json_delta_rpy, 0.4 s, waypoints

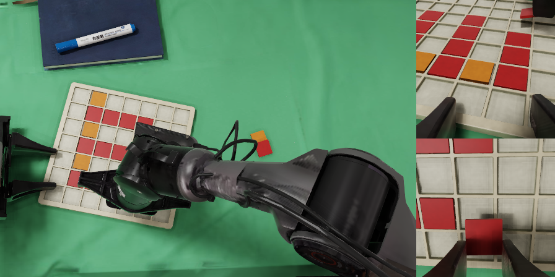R 173 12 35, 3 10 -100, -21 -97 -10, 24. L 229 148 16, 3 -94 -34, -100 -4 2, 50. Camera 2 -6 865, 31 -12 -94, -4 -99 11

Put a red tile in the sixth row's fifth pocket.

{"right": {"position": {"x": 6.7, "y": 17.8, "z": -12.0}, "rotation": {"roll": 2.2, "pitch": 0.2, "yaw": -0.6}, "grip": 0.17}, "left": {"position": {"x": 0.4, "y": 11.9, "z": -28.0}, "rotation": {"roll": 7.0, "pitch": 0.4, "yaw": 0.0}}}
